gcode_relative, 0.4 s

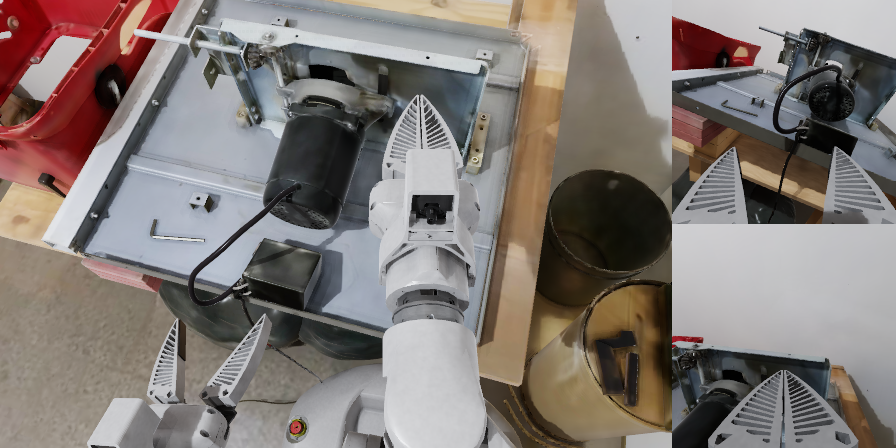R 595 40 363, 98 12 -18, 12 -99 0, 0. L 364 262 184, 94 0 -33, 10 -95 29, 119. Camera 230 29 827, 42 15 -90, 17 -98 -9

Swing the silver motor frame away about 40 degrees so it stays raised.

T1 G91 G1 X12.3 Y1.7 Z-1.9
T2 G91 G1 X0.0 Y0.0 Z0.0 A0.0 B0.0 C0.0 S118.7
